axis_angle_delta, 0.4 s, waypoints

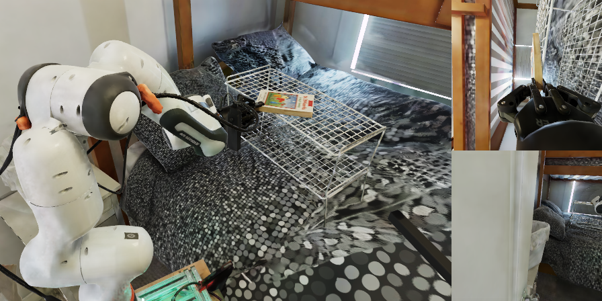R 610 318 362, 100 9 0, 0 -1 -100, 20. Camera 67 -483 923, 36 70 -61, 89 -46 0

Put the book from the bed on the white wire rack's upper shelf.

position: 0.4 0.4 0.0; rotation: 0.63 -0.72 -0.28 1.0; gripper: 0.0
